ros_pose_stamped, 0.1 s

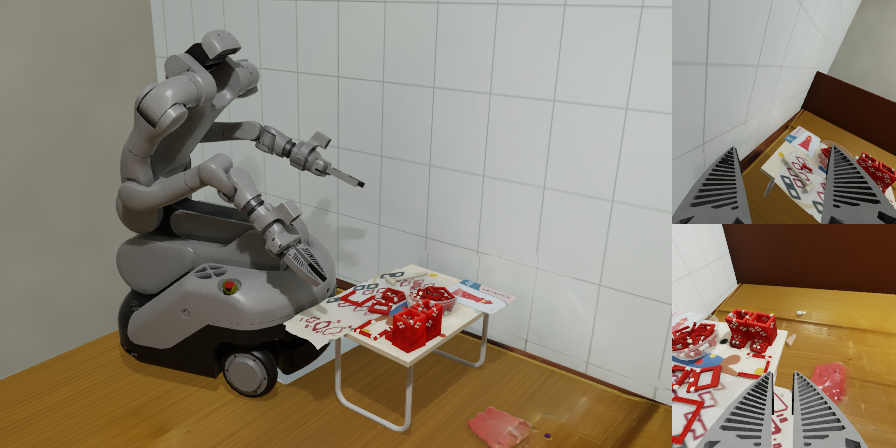R 411 -237 156, 76 -14 -64, -19 -98 0, 25. L 352 269 263, 93 0 -37, 13 -94 31, 119. Camera 976 -1670 868, -32 88 -34, 94 34 0
right_pose: {position: {x: 0.4108, y: -0.2371, z: 0.1564}, orientation: {x: 0.901, y: -0.086, z: 0.424, w: 0.038}}
right_gripper: {position: 0.0250}
left_pose: {position: {x: 0.3518, y: 0.2688, z: 0.2628}, orientation: {x: 0.815, y: 0.142, z: 0.553, w: 0.095}}
left_gripper: {position: 0.1189}

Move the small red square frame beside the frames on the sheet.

right_pose: {position: {x: 0.4572, y: -0.2219, z: 0.1207}, orientation: {x: 0.916, y: -0.124, z: 0.378, w: 0.047}}
right_gripper: {position: 0.0258}
left_gripper: {position: 0.1186}
